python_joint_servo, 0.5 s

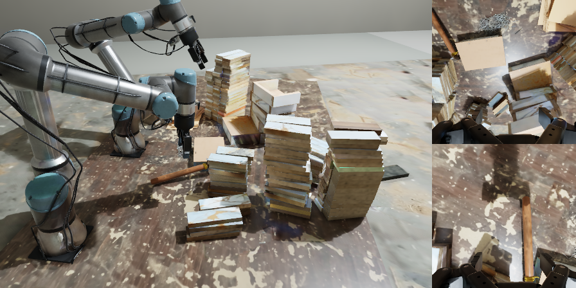R joints 117 -88 109 -108 -89 2, 350 25 178, -7 -1 -100, -42 91 2, 88. L joints 73 -126 112 -103 -81 -16, 378 374 415, 47 2 -88, -2 100 1, 87. Camera 613 -978 819, -12 85 -51, 99 14 0
right.servo_j([2.041, -1.535, 1.909, -1.877, -1.549, 0.034])
right.gripper.move(0.088)
left.servo_j([1.278, -2.191, 1.952, -1.797, -1.412, -0.277])
left.gripper.move(0.087)

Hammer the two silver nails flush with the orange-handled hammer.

right.servo_j([2.238, -1.219, 1.730, -1.990, -1.700, 0.264])
